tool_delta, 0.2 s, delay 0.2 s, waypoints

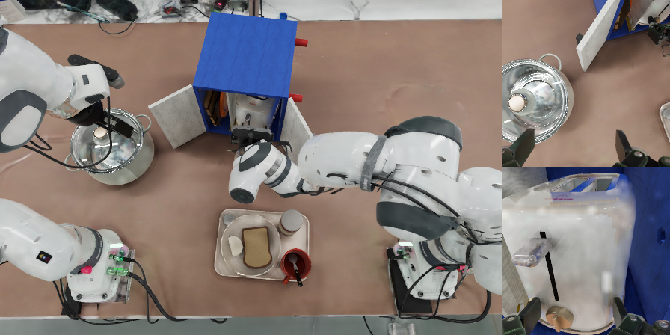R 8 960 512, 11 49 87, 99 1 -13, 77. L -342 664 351, 7 98 16, 92 0 -40, 85. Camera 1036, 0 94 35, 100 0 0

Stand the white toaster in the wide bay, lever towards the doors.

R509503531498500500499 L500500500500500500500
